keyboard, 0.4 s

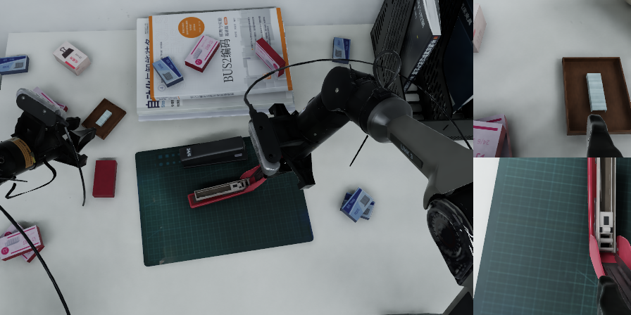R 57 761 300, -45 89 -13, -29 -1 96, 25. L -278 805 387, 45 61 65, 83 -1 -56, 31. Camera 854, 0 93 38, 100 0 0

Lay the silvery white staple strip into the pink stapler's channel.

R> x3 L> d3 f4 w4 x1
